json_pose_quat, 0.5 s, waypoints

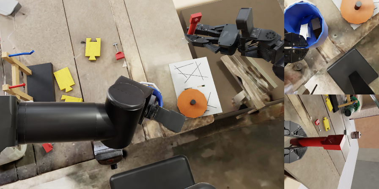R 552 -245 159, 58 69 -43, 76 -65 -1, 21. L 331 -9 94, 0 -2 -100, -77 64 -1, 4. Camera 206 16 890, 24 -6 -97, -26 -97 0
{"right": {"position": [0.552, -0.245, 0.159], "rotation": [0.228, -0.766, -0.354, -0.485], "gripper": 0.021}, "left": {"position": [0.331, -0.009, 0.094], "rotation": [0.002, 0.424, -0.906, 0.008], "gripper": 0.004}}

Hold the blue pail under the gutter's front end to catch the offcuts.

{"right": {"position": [0.553, -0.245, 0.160], "rotation": [0.227, -0.766, -0.354, -0.486], "gripper": 0.000}, "left": {"position": [0.336, -0.007, 0.075], "rotation": [0.003, 0.424, -0.905, 0.007], "gripper": 0.000}}
